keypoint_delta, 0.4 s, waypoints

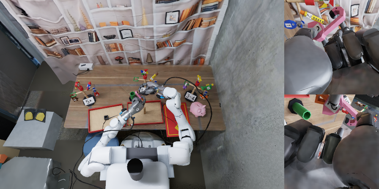R -42 1080 604, -83 47 -29, 6 -44 -89, 39, tips -40 -140 234, -38 -188 234, -9 -140 134, 11 -142 126, 27 -153 114. L -38 1123 575, 7 26 96, 73 -67 13, 12, tips -36 157 224, -36 177 225, -13 148 138, 9 151 137, 24 157 120. Camera 1416, -2 88 47, 100 2 0

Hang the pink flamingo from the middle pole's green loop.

R526483509499501507499498498i500501500 L499502502491511498509495500t500500500i500500500
